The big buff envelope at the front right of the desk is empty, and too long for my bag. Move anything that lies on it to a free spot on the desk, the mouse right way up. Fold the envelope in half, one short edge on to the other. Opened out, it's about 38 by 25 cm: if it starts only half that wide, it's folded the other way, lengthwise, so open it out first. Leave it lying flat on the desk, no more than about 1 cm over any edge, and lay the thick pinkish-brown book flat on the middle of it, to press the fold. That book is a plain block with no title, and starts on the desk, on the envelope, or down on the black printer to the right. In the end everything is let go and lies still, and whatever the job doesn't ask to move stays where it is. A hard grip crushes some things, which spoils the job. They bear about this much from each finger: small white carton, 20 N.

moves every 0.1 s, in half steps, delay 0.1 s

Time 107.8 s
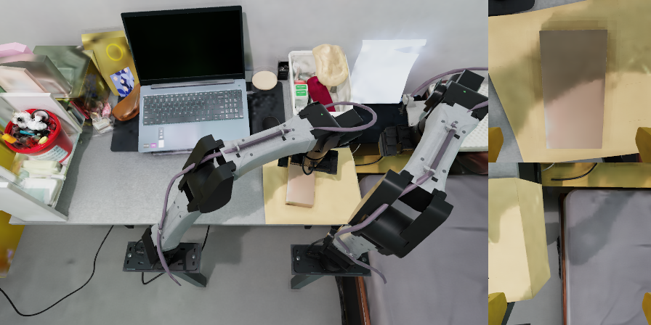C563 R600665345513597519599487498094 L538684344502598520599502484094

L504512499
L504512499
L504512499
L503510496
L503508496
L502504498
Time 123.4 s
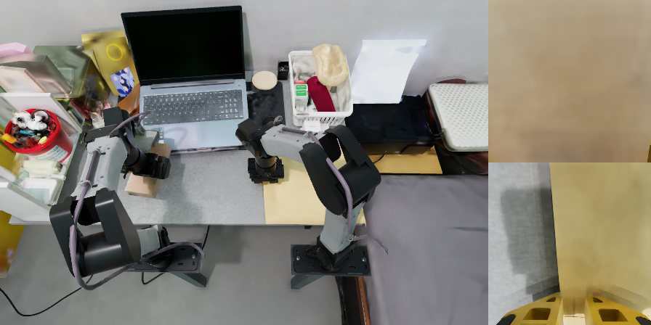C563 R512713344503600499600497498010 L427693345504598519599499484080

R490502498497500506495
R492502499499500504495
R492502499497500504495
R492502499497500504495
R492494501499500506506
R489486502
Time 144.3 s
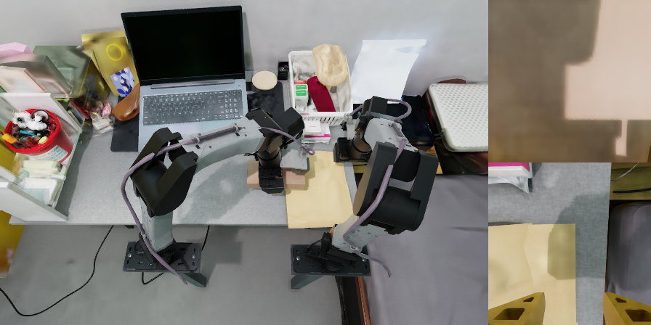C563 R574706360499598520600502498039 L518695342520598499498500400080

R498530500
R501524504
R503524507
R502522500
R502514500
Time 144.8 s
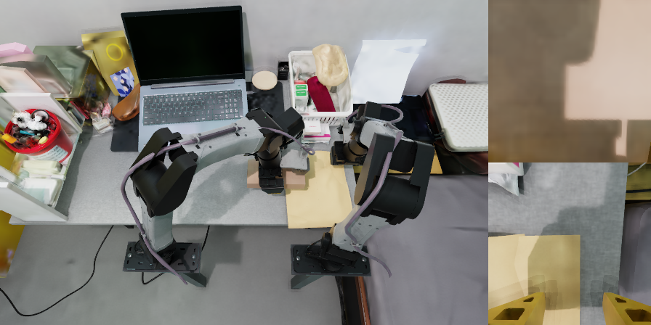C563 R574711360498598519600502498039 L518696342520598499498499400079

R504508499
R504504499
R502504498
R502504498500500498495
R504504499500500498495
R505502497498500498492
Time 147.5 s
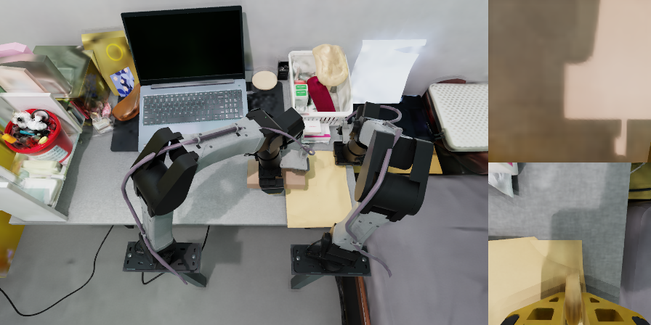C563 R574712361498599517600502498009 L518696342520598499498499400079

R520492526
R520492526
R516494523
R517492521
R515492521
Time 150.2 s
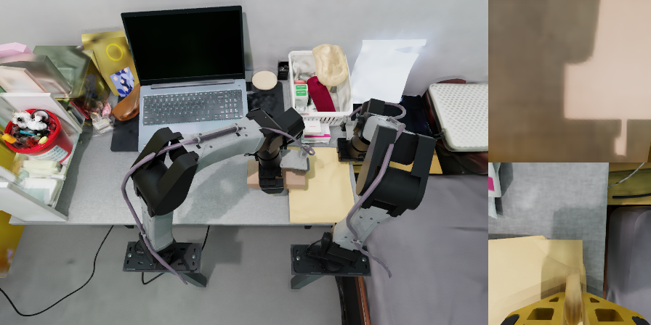C563 R577712364499598518600501498009 L518696342520598499498499400079

R496496501
R496498501
R498498502
R498498502
hold
hold
R498498500500500500531
R498498500500500500531
R498498500500500500517
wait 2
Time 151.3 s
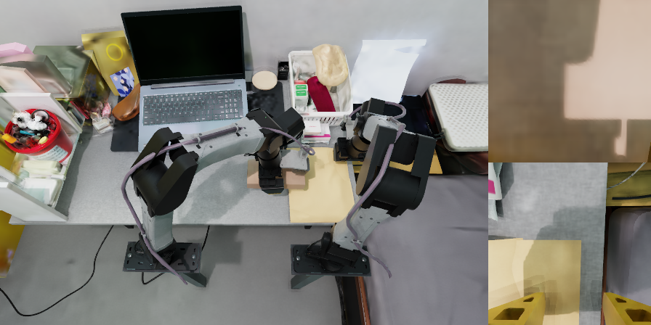C563 R577711364499598519600501498039 L518696342520598499498499400079

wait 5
R502490500
R502482502
R511458498502500498500
R517438493505500495500
R531424485507500493500 L512498500
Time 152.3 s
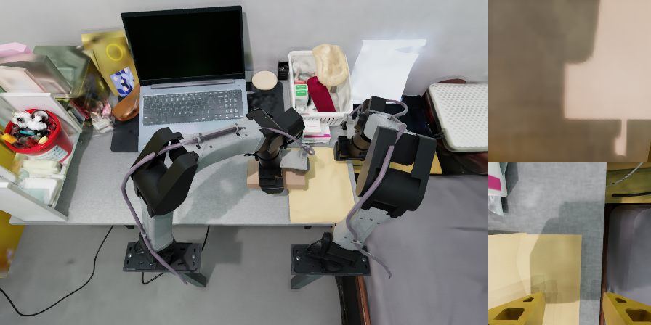C563 R577707363499598517600501497039 L518696342520598499498499400079

R542420481506500491500 L522498502
R543430475504498490500 L530498501
R543434473502498490500 L547498498
R544434469502496490500 L566496495
R546430469502496488500 L578496493
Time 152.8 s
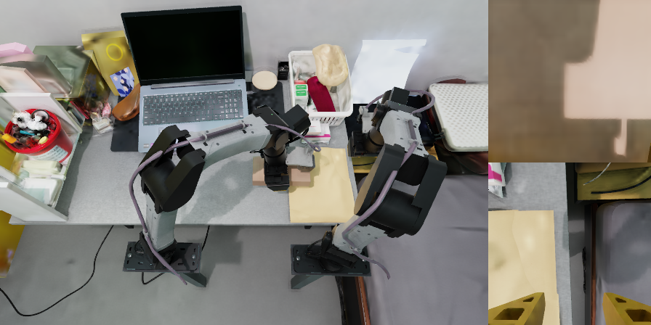C563 R586690357504598519600497495039 L527695344521598499497499400079

R548428470502496488500 L580496493
R548428470500496488500 L580498495
R546430467500496488500 L582500496
R544432467500496488500 L576510497
R540438468500496490500 L564518495
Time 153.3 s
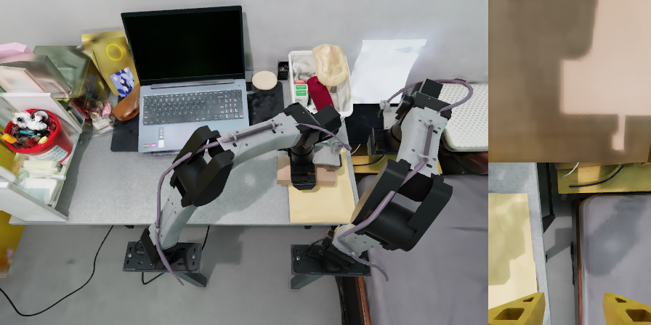C563 R594676350509598520599491495039 L545696344522598498496499400079

R537446472500496490500 L550522494501496504490
R528460478499496492500 L536518494501496504490
R519472481499496494500 L527520495503496505490
R515480484 L521520495
R511484486 L517522495
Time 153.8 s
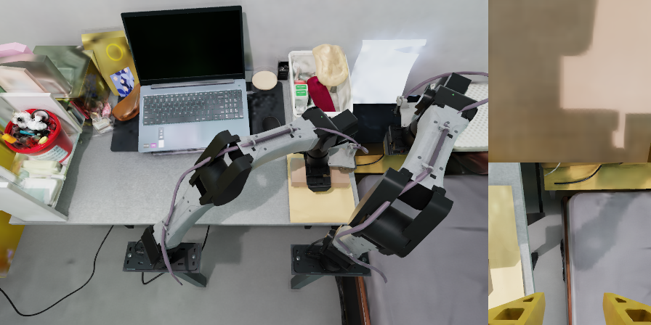C563 R599669346513597520599488495039 L551700344520598498497498400079

R510484490 L513522494
R508486489 L513518496
R508488491 L515514496
R505492493 L513512496
R503494494 L511514496
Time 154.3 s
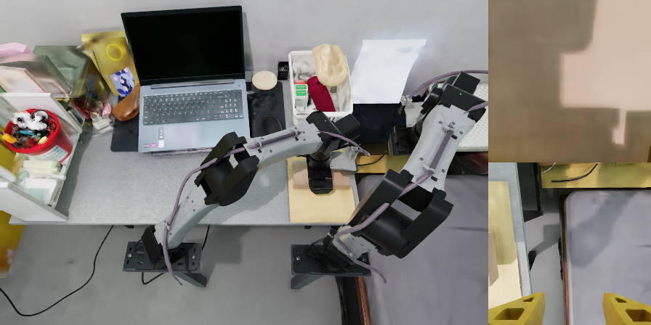C563 R600667345513597520599487496039 L552704344520598498498498400079

R503496494 L509514495
R503498494 L505512495
R501498496 L503510492
L503508492
L503508492
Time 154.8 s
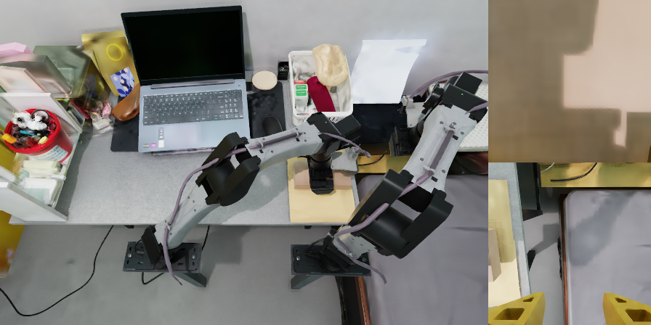C563 R600667345513597520599487496039 L553705344520598498498498400079

L503506492
L503506492
L503504494
L501504496
hold
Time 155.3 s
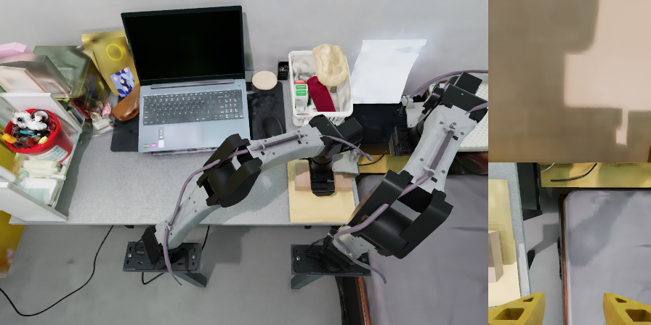C563 R600666345513597520599487497039 L554705343519598499498499400079

hold
hold
hold
hold
L498506500
L496512499
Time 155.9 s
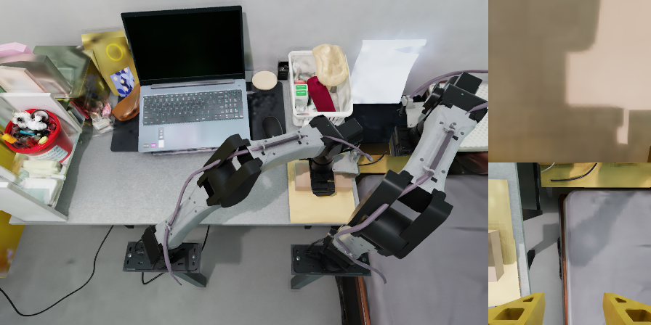C563 R600666345513597520599487497039 L554705343519598500498500400079

L496520499
L490528496
L489528494
L489526494
L489520494
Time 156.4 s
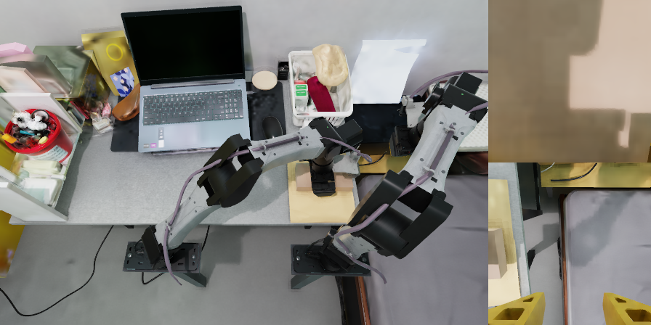C563 R600666345513597520599487497039 L555707344521598501498501400079

L489518494
L489516494497500504515
L490514496497500504515
L489514494497500504510
L487514494495500505500
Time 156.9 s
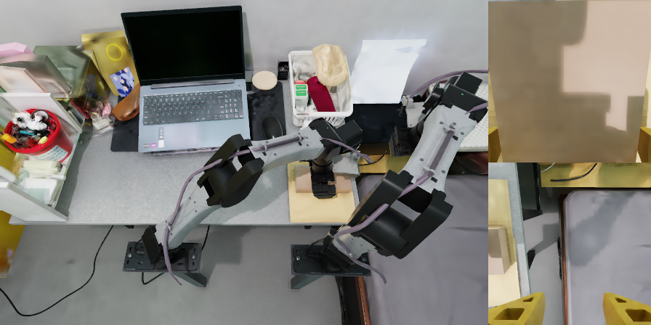C563 R600666345513597520599487497039 L555708344522598501498501400092

L487512494497500506500
L490508496
L492504497
L498494500
L504476503500500498500
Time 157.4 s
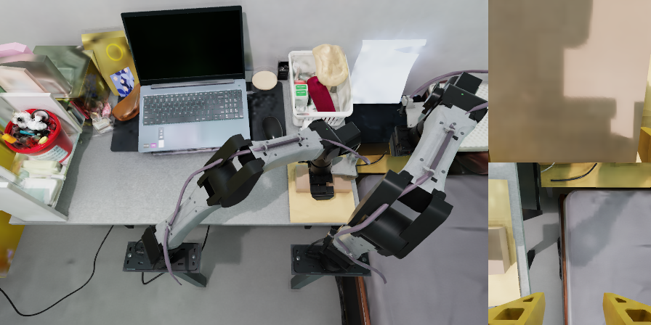C563 R600666345513597520599487497039 L553709343518598499498499400092

L509460508
L510432510503500492500
L510408514503500492500
L489394516506500491500
L473388518508500489500
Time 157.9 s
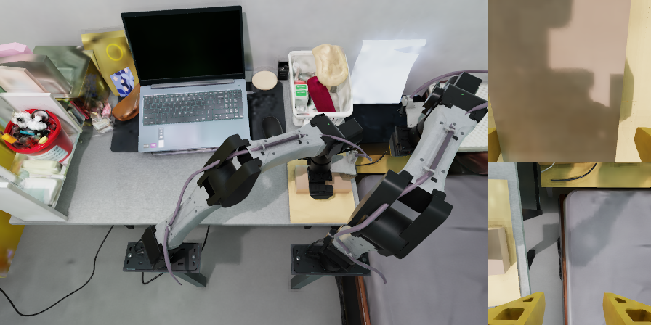C563 R600666345513597520599487497039 L551702342515599498498498400092

L437386522512498490500
L410380527516498491500
L395384533518498491500
L395392535519498493500
L393402532519500495500
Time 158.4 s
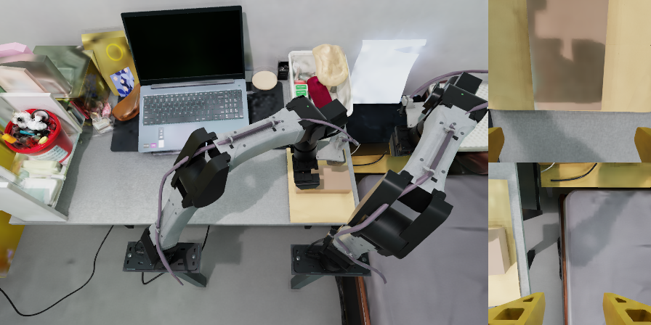C563 R600666345513597520599487497039 L535684344518598502502502400092

L389408530519500497500
L388408527518500499500
L387406529520500499500
L390410528520502499500
L392416524518502499500
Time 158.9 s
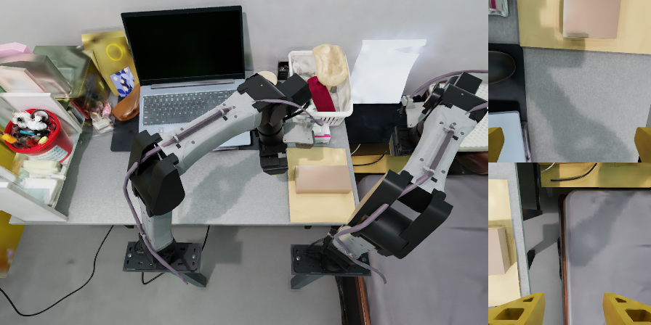C563 R600666345513597520599487497039 L511666349518598512506511401092

L413434520516504501500
L435448513514504500500
L462470508510506502500
L477482506506504501500
L485486506506504501500
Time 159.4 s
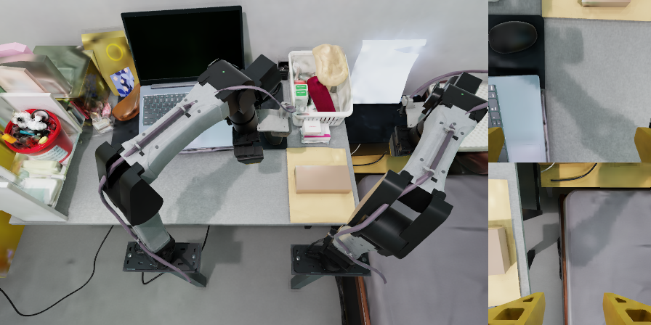C563 R600666345513597520599487497039 L502660351518597516505515401092

L487486504
L487486504
L487486504
L489486504
L491490503
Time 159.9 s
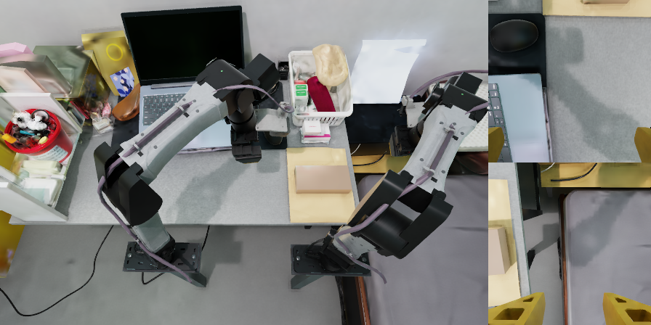C563 R600666345513597520599487497039 L501659351517597517504516401092

L496494501
hold
hold
hold
hold
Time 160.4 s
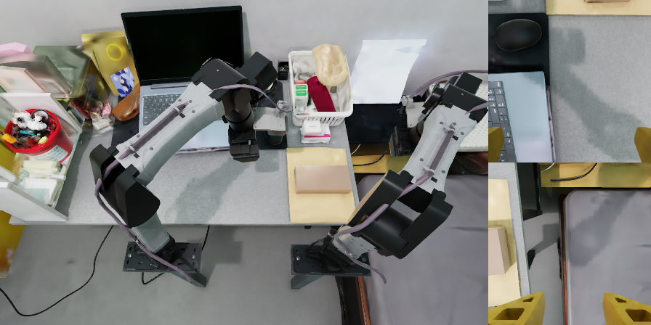C563 R600666345513597520599487497039 L500658351518597518503518402092

hold
hold
hold
hold
hold
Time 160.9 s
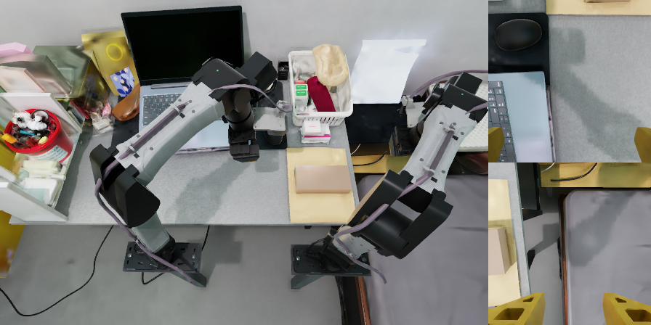C563 R600666345513597520599487497039 L500658351518597518503518402092

hold
hold
hold
hold
